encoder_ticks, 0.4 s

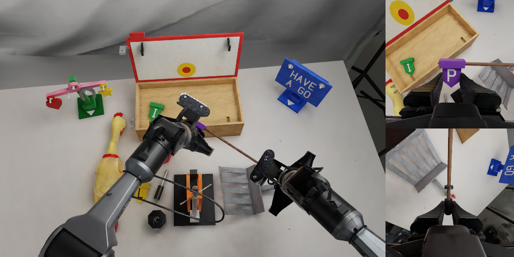R joints 28 82 -56 -19 61 -14, 274 -223 164, 29 -19 -94, 71 -61 34, 14. L joints -34 118 -101 -1 50 6, 426 4 165, 39 -28 -88, -64 -77 -4, 35. Camera 94 30 899, 43 -4 -90, -9 -100 0
2372,2986,1407,1827,2741,1893,14,1658,3393,898,2032,2619,2112,35

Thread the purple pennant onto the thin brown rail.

2372,2986,1407,1827,2741,1892,0,1639,3390,910,2042,2608,2088,0
